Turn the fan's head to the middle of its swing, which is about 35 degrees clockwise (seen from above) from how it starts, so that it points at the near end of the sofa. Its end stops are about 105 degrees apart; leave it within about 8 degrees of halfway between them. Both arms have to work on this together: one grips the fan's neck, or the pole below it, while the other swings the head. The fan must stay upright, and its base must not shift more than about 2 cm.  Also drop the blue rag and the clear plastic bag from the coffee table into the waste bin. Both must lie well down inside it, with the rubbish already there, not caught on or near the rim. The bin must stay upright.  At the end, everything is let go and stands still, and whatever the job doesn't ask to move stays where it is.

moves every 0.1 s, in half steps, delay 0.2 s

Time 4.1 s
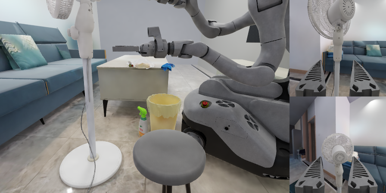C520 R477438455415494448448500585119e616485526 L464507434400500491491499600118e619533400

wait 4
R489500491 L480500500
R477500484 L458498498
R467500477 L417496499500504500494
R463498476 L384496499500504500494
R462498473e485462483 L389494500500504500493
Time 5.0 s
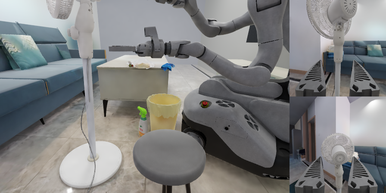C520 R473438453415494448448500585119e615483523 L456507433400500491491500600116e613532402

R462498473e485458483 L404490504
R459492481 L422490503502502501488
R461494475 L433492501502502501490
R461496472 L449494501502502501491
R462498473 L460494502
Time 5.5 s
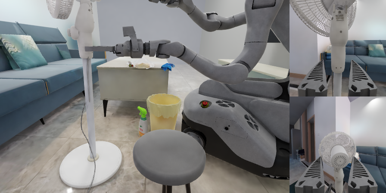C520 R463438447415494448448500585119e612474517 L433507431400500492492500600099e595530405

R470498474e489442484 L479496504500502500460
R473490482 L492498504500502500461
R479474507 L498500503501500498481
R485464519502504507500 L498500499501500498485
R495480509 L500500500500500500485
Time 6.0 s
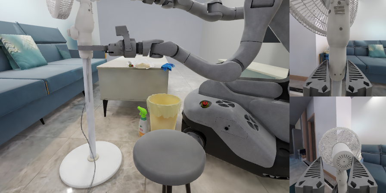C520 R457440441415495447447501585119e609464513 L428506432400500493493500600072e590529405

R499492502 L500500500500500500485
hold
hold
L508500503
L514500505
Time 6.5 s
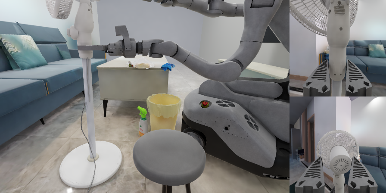C520 R456438442415494447447499585119e609460514 L428506432400500493493500600072e590529406

L518498506
L518498509
L511498511
L507500508
L504500508
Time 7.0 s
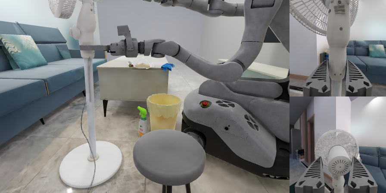C520 R456438442415494447447500585119e609460514 L431506432400500492492500600072e591529405

L504500508
L504500508
L504500508
L504500508
L504500508
L504500508
L504500508
L504500508
L504500508
L504500508
R505500491 L504500508
R507498481 L504500508
R513500480 L504500508
R515504481 L504500508
R518508483 L504500508
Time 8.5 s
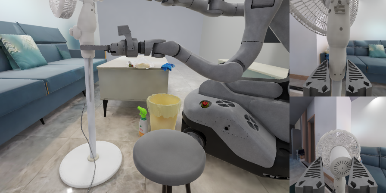C520 R458437439415493447447499585119e609460515 L431506432400500492492500600072e591529405

R522512482 L504500508
R523512480 L504500508
R523514480 L504500508
R522514479 L503500510
R519514479 L503500510
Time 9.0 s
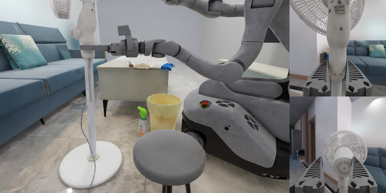C520 R463436434415493448448500585119e609461519 L431506432400500492492500600072e591529405

R516514479 L503500510
R513514480 L503500510
R507514488 L503500510
R502512497 L503500510
R501512498 L503500510
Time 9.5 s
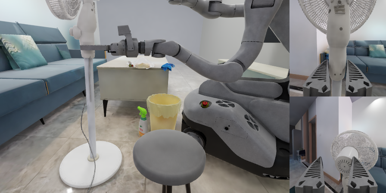C520 R466437430415493447447500585119e610461521 L431506432400500492492500600072e591529405

R500512500 L503500510
R499512502 L503500510
R499512502 L503500510
R499512502 L503500510
R500510500 L503500510
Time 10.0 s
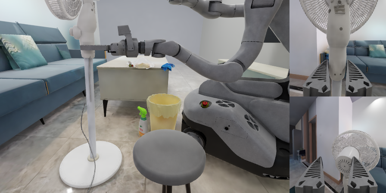C520 R467437430415493447447500585119e610461521 L431506432400500492492500600072e591529405

R500510500 L503500510
R500510500 L503500510
R499508502 L503500510
R499508502 L503500510
R499508502 L503500510
R499508502 L503500510
R499508502 L503500510
R499506502 L503500510
R499506502 L503500510
R499506502 L503500510
R499506502 L503500510
R499506502 L503500510
R499506502 L503500510
R499506502 L503500510
R499506502 L503500510
R499506502 L503500510
R515506514 L503500510
R530506526 L503500510
R561500555 L498500506
R584496580 L490502503
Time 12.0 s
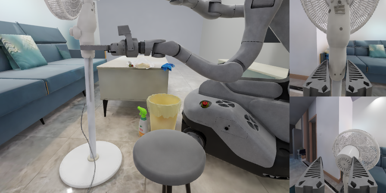C520 R470439431415494447447499585119e612462528 L431506432400500492492500600072e591529405

R584510603501504496500 L492502504500502500540
R576526614502508491500 L496502502500500500540
R558544621505510486500e560528592 L499500502500500500537
R544556623508512483500e558528575 L500500503500500500514
R539572623507512481500 L516500505500500500506
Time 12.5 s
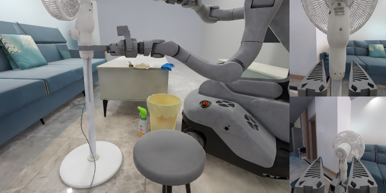C520 R490443453414500450450500586119e622465553 L430506432400500492492500600113e592530405

R537568619507512481500 L532500507
R537564622509514482500 L562496508
R537560622511514483500 L584498506
R534560620511514483500e558508542 L591500507
R530560622508514483500e556510536 L592502505
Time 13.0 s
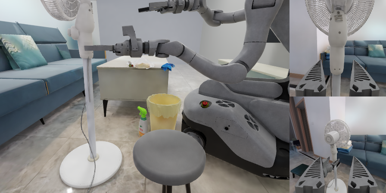C520 R501464484411522460460501591119e638468569 L442506433400500492492500600118e601531404

R531576617507512481500 L588502504
R528574615507512481500 L584502502
R523574614507512481500 L563502501
R522574613506512482500 L543500500
R516576616506514482500e534516511 L522496502
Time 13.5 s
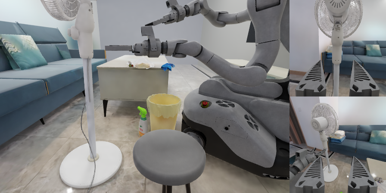C520 R507481509412538470468501595119e650469576 L459507435400501492492500600118e614533401

R513578614503514482500e525520507 L508494499
R510588609502512481500 L503492500
R507588609505512481500 L503492500
R505586608505512481500 L503492500
R502582605503512482500 L503492500
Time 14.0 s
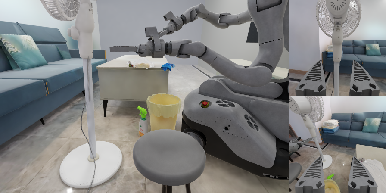C520 R511503536418554481478501598119e656471578 L462507435400501492492500600118e617533400

R500580608503512482500e492516494 L503494500
R500580604505512484500e485518491 L502496501
R504580586502510484500
R502572575501510486500
R497542553502506491500
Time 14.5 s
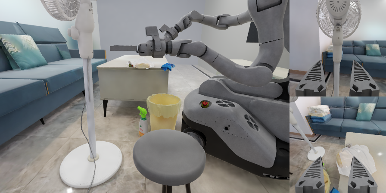C520 R513525562426567490487500599119e655474577 L462506434400500492492500600118e617533400

R496520532504504495500
R493502515
R495496506
R495492504
R495492504
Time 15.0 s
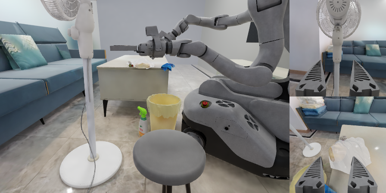C520 R513533569430571494491500600119e653474576 L462506435400500492492500600118e617533400

R495492504
R495492504
R496494505
R498496503
hold
hold
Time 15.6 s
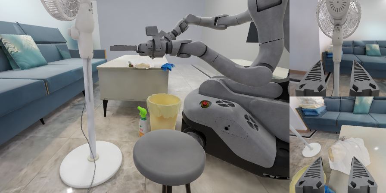C520 R513532569429571494491499600119e652474576 L462506435400500492492500600118e617533400

R486516499
R474532498
R460556489
R450570486
R455558483
R462540483
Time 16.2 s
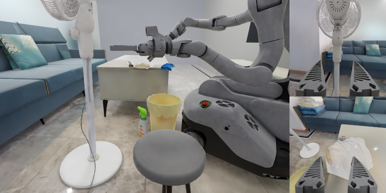C520 R505541571429570495492498600119e647477572 L462506435400500492492500600118e617533400

R464528487
R464526487
R468520486
R473518486
R485512491497498500469
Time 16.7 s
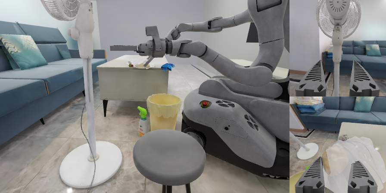C520 R497548569429570495492499600119e639479566 L462506435400500492492500600118e617533400

R495506494497498500469
R500502497500500500480
R501502496500500500480
R501502493498500499480
R501504496
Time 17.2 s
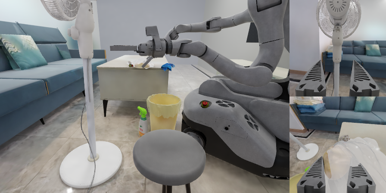C520 R494549568429570494491499600109e636480563 L462506435400500492492500600118e617533400

R501504496
R502502497
R502502497
R505482494
R508462493
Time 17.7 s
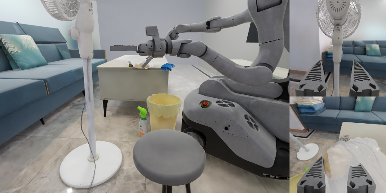C520 R494549568429570494491500600108e636479563 L462506435400500492492500600118e617533400

R506428495e506484512
R506404495e505476514
R511432496
R507454501
R501474506
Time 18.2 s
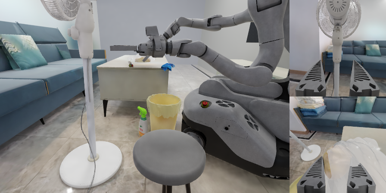C520 R497534564430571493491501600108e636476565 L462506435400500492492500600118e617533400

R498486506
R498494506
R498494506
R498494506
R498494506
R498494503
R498496503
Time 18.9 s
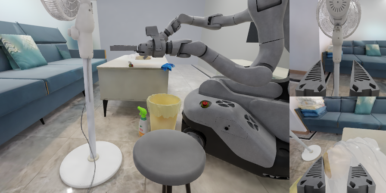C520 R497532564430571494491500600108e636474566 L462506435400500492492500600118e617533400

hold
hold
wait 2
R511500483500502500490
R523500467500504497490
R554512433499508492490
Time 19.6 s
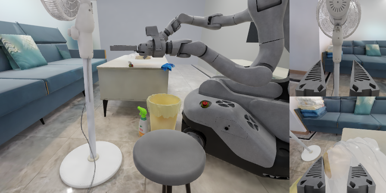C520 R497530564429570495492500600108e637475566 L462506435400500492492500600118e617533400

R574516411500512487490
R586522392501512486490
R587522390501512486490
R586520385500510487490
R581514386499512489490
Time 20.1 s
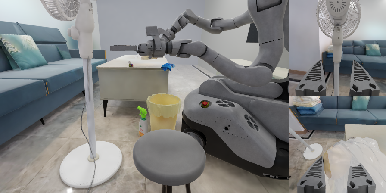C520 R514531544435576503504500600108e639478567 L462506435400500492492500600118e617533400

R578518386497514488490
R568490416502522491490e482292539
R546508434504518495490e463346502
R530538435505510496490e455420473
R516588449502502494490
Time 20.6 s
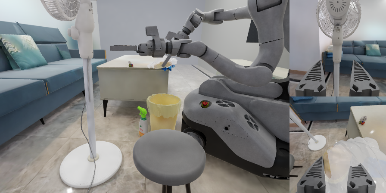C520 R534541517447584508516501599108e638465570 L462506435400500492492500600118e617533400

R503616467499498492490
R499636482497496490490
R501640483497496490490e476554466
R505636486499498489490e477550464
R497622488499498492490
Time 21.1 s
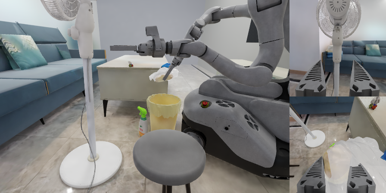C520 R536569511453588508515499599108e631466563 L462506435400500492492500600118e617533400

R499614489
R506608489
R507604491
R506602492
R506600492
